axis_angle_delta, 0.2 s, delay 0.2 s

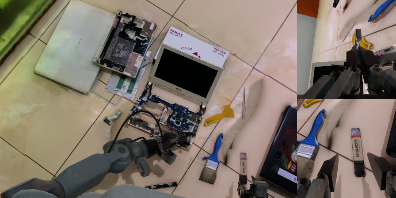R 256 -310 79, 65 17 -74, 18 -98 -7, 45. L 362 -80 95, 53 -79 -31, -43 6 -90, 5. Camera 97 15 1467, 25 6 -97, 23 -97 0

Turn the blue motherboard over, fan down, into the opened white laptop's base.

right position: -0.5 -1.1 -1.1; rotation: -0.99 -0.14 0.07 3.4; gripper: 4.4
left position: 0.1 -0.1 -1.0; rotation: 0.89 -0.33 -0.30 2.1; gripper: 0.0
